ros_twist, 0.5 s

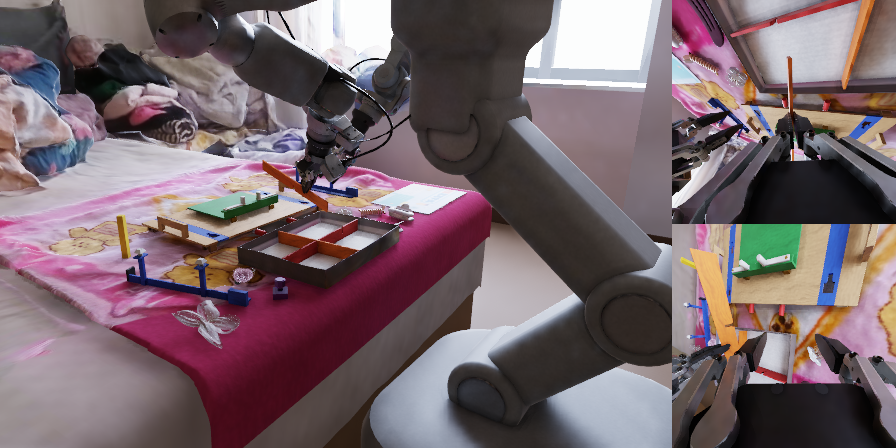R 412 -96 115, 27 49 -83, 16 -87 -46, 69. L 366 41 122, 53 -28 -80, 8 96 -28, 4. Camera -461 948 466, 59 -73 -33, -78 -63 0

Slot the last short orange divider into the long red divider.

right_twist: {linear: {x: -0.101, y: -0.101, z: -0.035}, angular: {x: -0.35, y: 0.24, z: -0.15}}
right_gripper: {position: 0.070}
left_twist: {linear: {x: -0.129, y: -0.034, z: -0.029}, angular: {x: 0.28, y: 0.27, z: 0.14}}
left_gripper: {position: 0.000}
